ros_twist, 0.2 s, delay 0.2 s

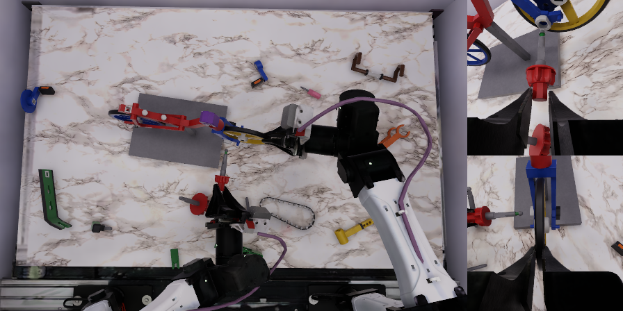R 398 -81 174, 17 93 -34, 98 -19 -4, 10. L 282 19 118, 98 -1 -21, -11 -88 -47, 15. Camera 301 0 853, 8 -1 -100, 0 -100 1

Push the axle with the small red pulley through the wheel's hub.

right_twist: {linear: {x: -0.002, y: -0.001, z: -0.002}, angular: {x: -0.02, y: -0.01, z: 0.00}}
right_gripper: {position: 0.000}
left_twist: {linear: {x: 0.000, y: 0.000, z: 0.000}, angular: {x: 0.00, y: 0.00, z: 0.00}}
left_gripper: {position: 0.000}
